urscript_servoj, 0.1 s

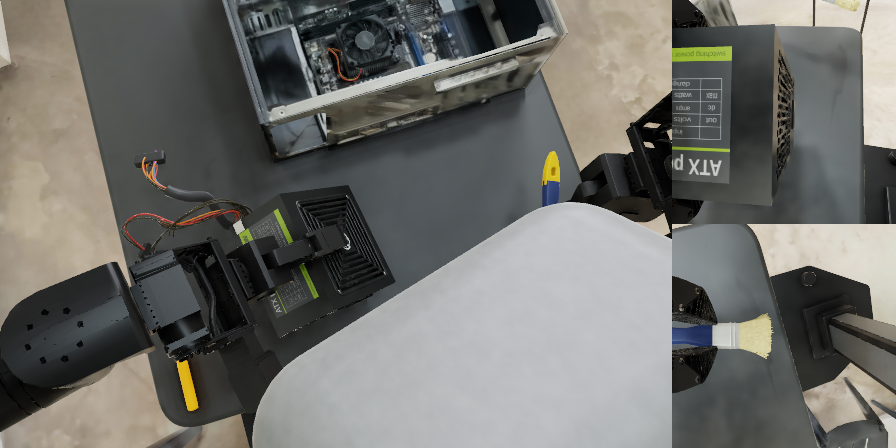R joints 13 -88 15 -122 20 -43 55, 182 -255 137, -22 35 -91, 31 91 28, 20. L joints -55 67 -92 -135 -43 -5 -39, 257 33 134, 11 -58 -81, -10 80 -59, 89. Camera 154 41 883, 18 -5 -98, -29 -96 0
servoj([0.2247, -1.5325, 0.2624, -2.1362, 0.3481, -0.7475, 0.9541]) # right
rq_move(201) # right
servoj([-0.9577, 1.1720, -1.6133, -2.3626, -0.7529, -0.0831, -0.6794]) # left
rq_move(9) # left

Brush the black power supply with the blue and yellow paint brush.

servoj([0.1463, -1.7519, 0.2575, -2.3139, 0.4368, -0.7819, 0.6911]) # right
rq_move(255) # right
servoj([-0.9295, 1.2740, -1.6041, -2.2559, -0.8118, -0.2425, -0.2552]) # left
rq_move(121) # left
